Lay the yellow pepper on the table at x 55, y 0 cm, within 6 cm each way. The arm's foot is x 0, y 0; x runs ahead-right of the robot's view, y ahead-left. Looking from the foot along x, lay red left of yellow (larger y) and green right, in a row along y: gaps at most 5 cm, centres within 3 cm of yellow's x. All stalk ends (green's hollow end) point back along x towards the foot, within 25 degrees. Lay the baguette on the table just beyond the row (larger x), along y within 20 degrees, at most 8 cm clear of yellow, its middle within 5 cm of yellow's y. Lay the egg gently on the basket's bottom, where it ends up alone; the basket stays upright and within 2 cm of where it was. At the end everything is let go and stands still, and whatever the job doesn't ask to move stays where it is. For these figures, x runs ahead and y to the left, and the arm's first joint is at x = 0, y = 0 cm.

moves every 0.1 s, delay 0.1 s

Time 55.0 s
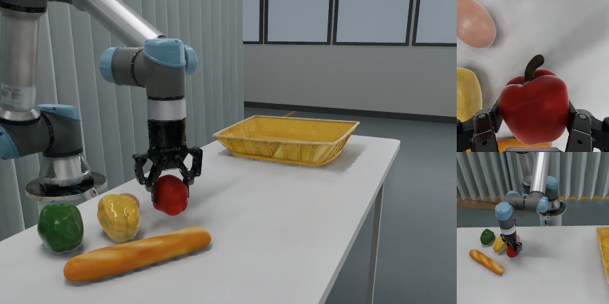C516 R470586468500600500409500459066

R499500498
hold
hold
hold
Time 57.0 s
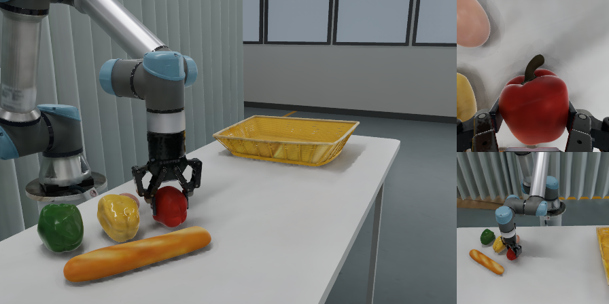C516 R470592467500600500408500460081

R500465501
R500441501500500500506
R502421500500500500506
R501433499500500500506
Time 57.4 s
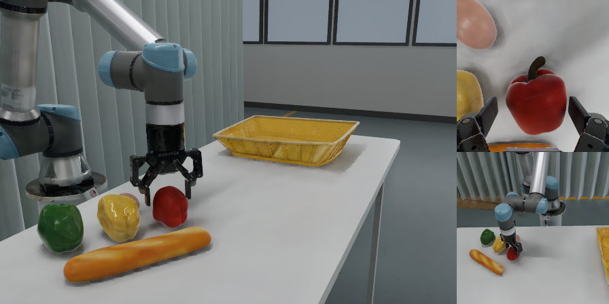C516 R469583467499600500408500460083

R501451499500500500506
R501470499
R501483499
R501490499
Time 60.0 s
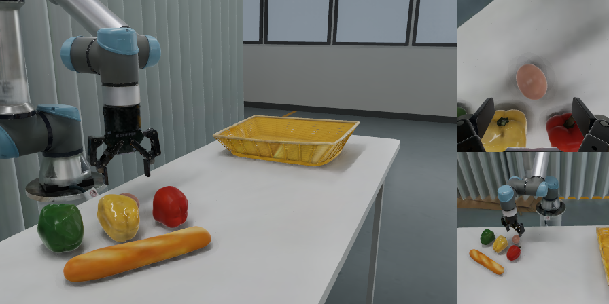C516 R446581479500600500414500449089

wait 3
R501504499500506500492
R501509498500513500492
R501515498500513500492
R501519499500510500490
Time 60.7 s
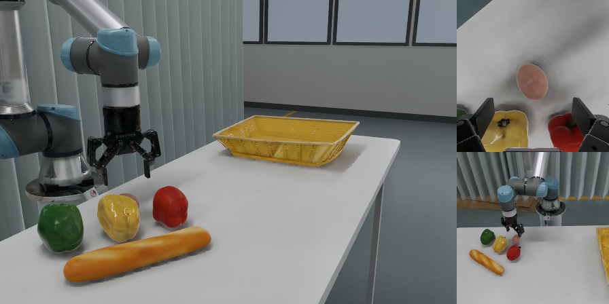C516 R446582478500600500411500454084

R500523500500506500500
R500524500500503500500
R500525500
R500525500
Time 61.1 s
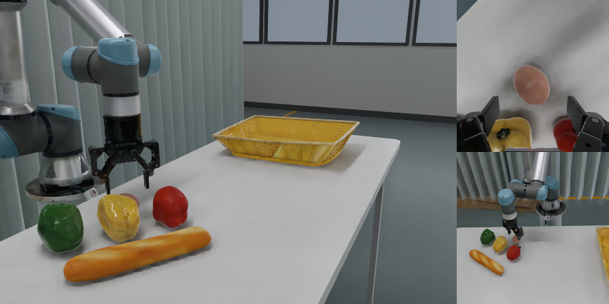C516 R446587478500600500409500459079

R500520501
R500518501
R500516501
R500514501
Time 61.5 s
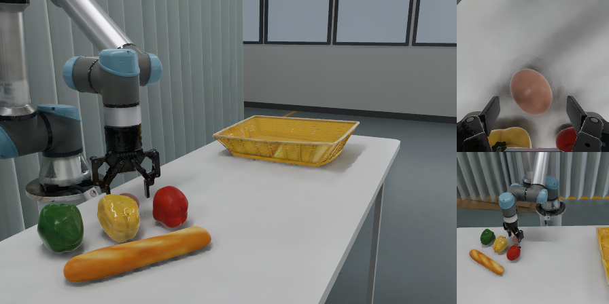C516 R446592478500600500409500459079

R500512501
R500508501500500500460
R500505500500500500460
R500503500500500500460
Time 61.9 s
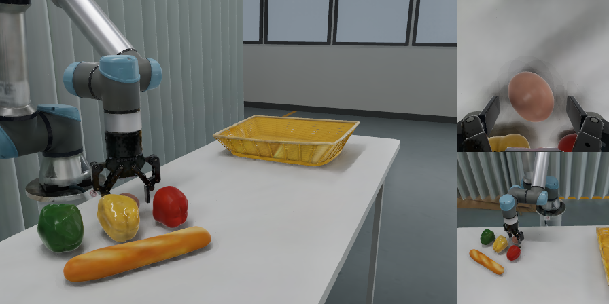C516 R446594478500600500409500459079

R500502500
R500501501500500500460
R500501501500500500460
R499483501500500500460
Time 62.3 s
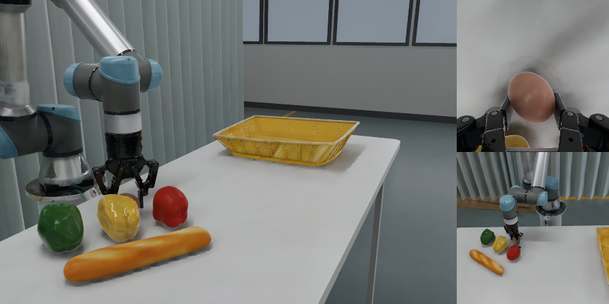C516 R446595478500600500409500459049

R499466501500500500460
R499449501500500500460
R501436500
R501447500
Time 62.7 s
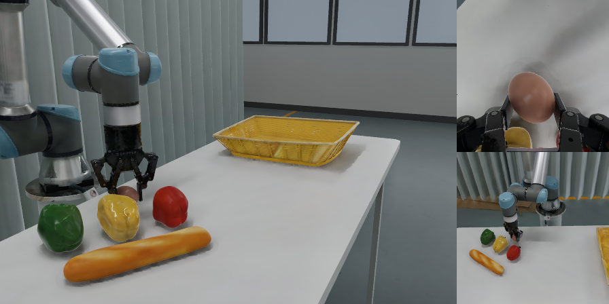C516 R446587478500600500409500459049

R501462500
R501477500
R501487500
R501493500
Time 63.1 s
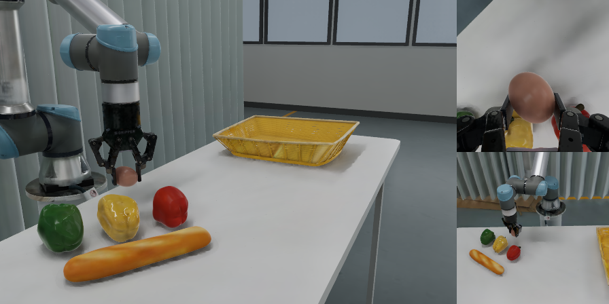C516 R446578478500600500409500459049

R501496500
R501497500
hold
hold
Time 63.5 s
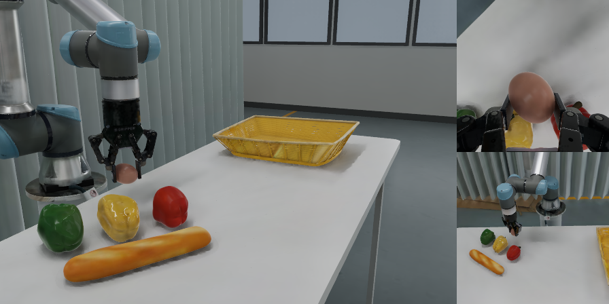C516 R446577478500600500409500459049

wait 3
R499494500
R499486500
R499486500
R500488500
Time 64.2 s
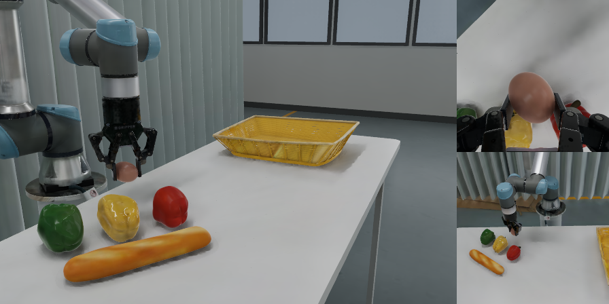C516 R446575478500600500409500459049

R500493500
R500496500
hold
hold
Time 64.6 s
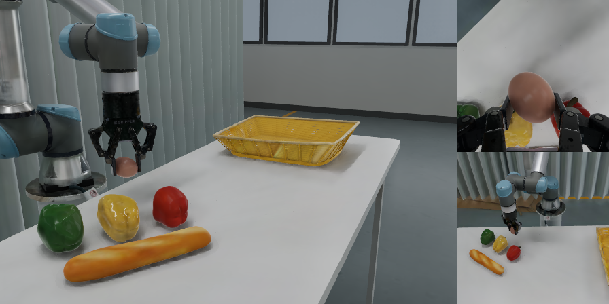C516 R446574478500600500409500459049

R506499501500499500490
R525498507500495500490
R554495517500488500490
R588494532500481501490
R622492553500473501490
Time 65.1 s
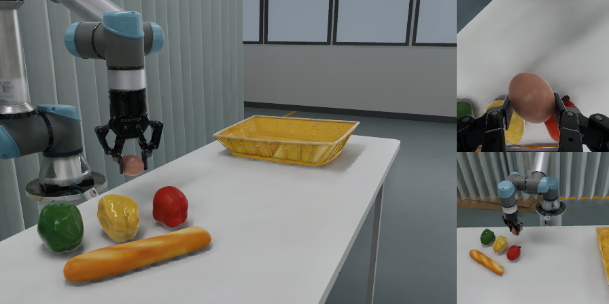C516 R454572481500600500411500454049

R603494548500477501490
R622493570500472500490
R590496556501479500490
R611495583501473500490
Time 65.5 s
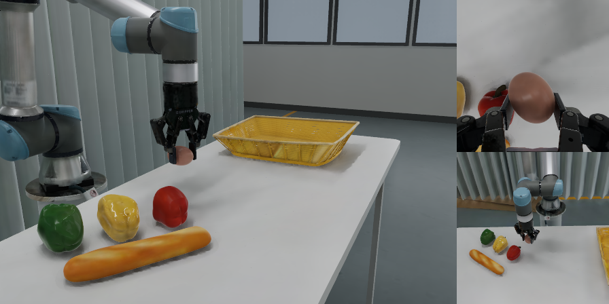C516 R482570493500600500423500436049

R584497567501479500490
R606497600500472500490
R581499580500478500490
R598499616500472500490
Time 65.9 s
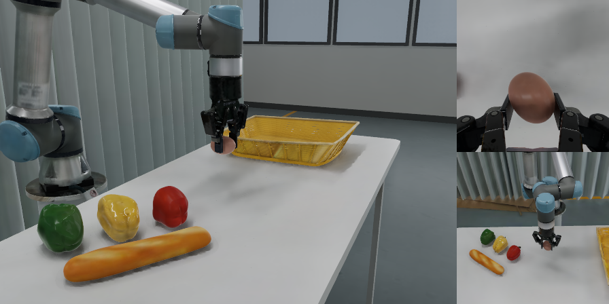C516 R506569512500600500438500422049

R574500593500478501490
R585501628500472501490
R563502601500479501490
R569503635500473500490
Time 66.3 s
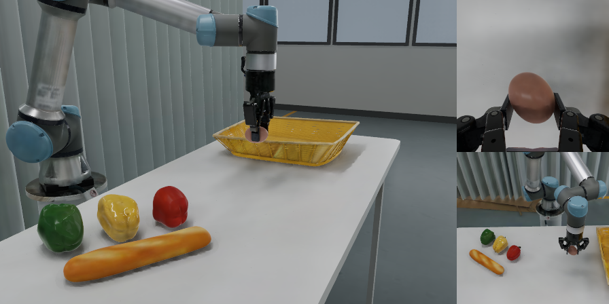C516 R526568538500600500455500411049

R550504605500480500490
R552505634500475500490
R537505602500481500490
R536506624500478500490
